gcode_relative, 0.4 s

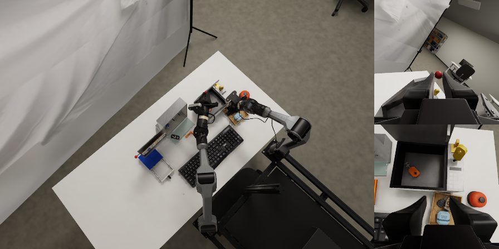R 382 -271 140, 46 -3 -89, 2 -100 4, 47. L 503 -171 261, 62 -79 -1, -62 -50 60, 17. Camera 189 252 1434, 21 -19 -96, -68 -73 -1

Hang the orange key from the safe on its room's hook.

T1 G91 G1 X24.6 Y19.2 Z-10.0 A0.3 B1.9 C16.8 S46.5
T2 G91 G1 X0.0 Y0.0 Z0.0 A0.0 B0.0 C0.0 S15.0
